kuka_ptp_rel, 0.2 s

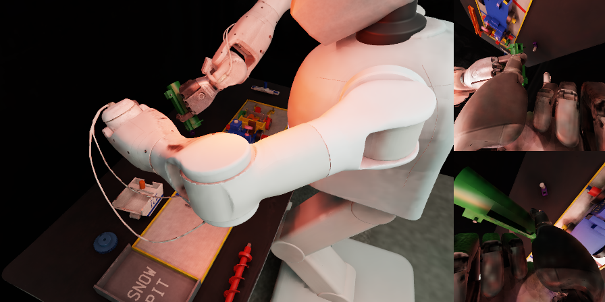R joints 115 -19 -41 97 -137 16 -11, 521 -40 180, 69 -32 -65, -43 -90 -1, 47, tips -58 -64 199, -56 -124 200, -28 -77 96, -8 -81 90, 9 -89 81. L joints 93 -44 -8 73 -80 13 13, 556 104 204, -11 -48 -87, 97 -23 1, 54, tips -59 61 198, -57 126 198, -29 79 95, -10 81 92, 9 87 82. Camera 94 682 765, 27 -68 -68, -93 -36 0

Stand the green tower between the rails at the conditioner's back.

R: GRIP(0.0)
L: PTP_REL {A1 2.60, A2 -0.88, A3 0.95, A4 1.84, A5 1.20, A6 3.00, A7 -1.27}
L: GRIP(57.2)
